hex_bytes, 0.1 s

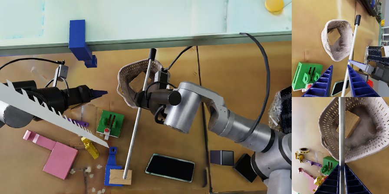R -16 784 174, -39 87 30, 87 45 -18, 12. L -152 722 190, 67 65 37, 67 -74 8, 35. Camera 924, 0 97 24, 100 0 0

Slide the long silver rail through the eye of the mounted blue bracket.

80678C8278457D972CFFF800800800800800800ABB
